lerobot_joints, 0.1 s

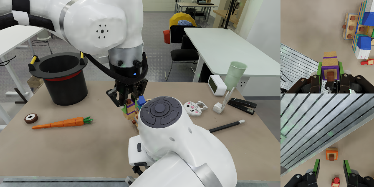R joints -3 -57 73 -152 44 116 -104, 180 -89 58, 20 -17 -97, 66 75 0, 50. L joints -45 -13 -4 -125 -1 113 -81, 318 37 202, 0 -1 -100, 60 -80 1, 32. Camera -64 7 562, 78 -1 -62, -1 -100 1
{"right_j1.pos": -2.7, "right_j2.pos": -57.4, "right_j3.pos": 73.0, "right_j4.pos": -151.8, "right_j5.pos": 44.1, "right_j6.pos": 115.8, "right_j7.pos": -103.8, "right_grip.pos": 60, "left_j1.pos": -44.5, "left_j2.pos": -12.7, "left_j3.pos": -3.6, "left_j4.pos": -124.7, "left_j5.pos": -1.3, "left_j6.pos": 112.6, "left_j7.pos": -80.8, "left_grip.pos": 38}

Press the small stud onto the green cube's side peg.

{"right_j1.pos": -2.7, "right_j2.pos": -57.4, "right_j3.pos": 73.0, "right_j4.pos": -151.8, "right_j5.pos": 44.1, "right_j6.pos": 115.8, "right_j7.pos": -103.8, "right_grip.pos": 59, "left_j1.pos": -44.1, "left_j2.pos": -7.0, "left_j3.pos": -3.4, "left_j4.pos": -116.8, "left_j5.pos": -0.6, "left_j6.pos": 110.2, "left_j7.pos": -78.6, "left_grip.pos": 0}
